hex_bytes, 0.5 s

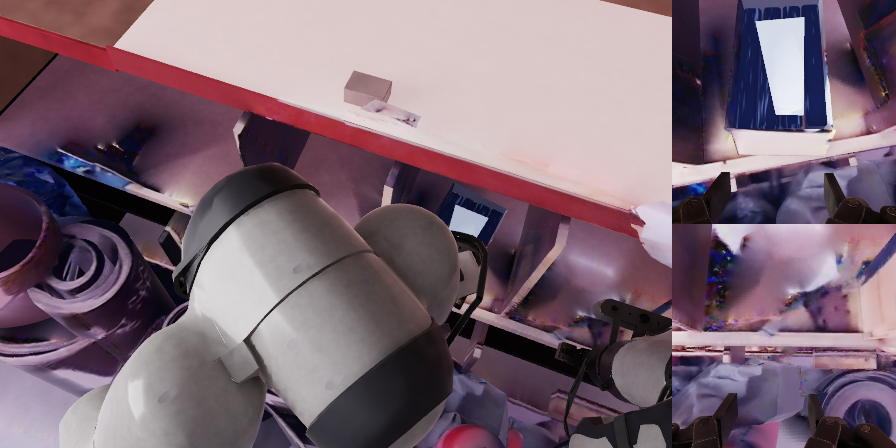R 436 916 256, 12 94 32, 93 0 -36, 60. L 178 921 410, 24 89 40, 85 0 -53, 75. Camera 1047, 0 86 51, 100 0 0

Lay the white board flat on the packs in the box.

done
